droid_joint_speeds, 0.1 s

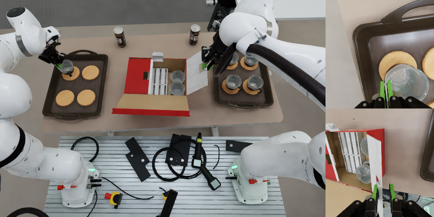R joints 16 -28 1 -136 23 112 13, 382 -211 221, -8 35 -93, -8 -93 -35, 25. L joints -8 3 19 -127 -2 131 17, 528 518 81, 0 0 -100, -5 -100 0, 6. Camera -151 -9 959, 42 0 -91, -4 -100 -1

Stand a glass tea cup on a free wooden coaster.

[0.00, 0.00, 0.00, 0.00, 0.00, 0.00, 0.00, 0.72, 0.00, 0.06, 0.00, -0.05, -0.02, 0.14, -0.05, 0.99]
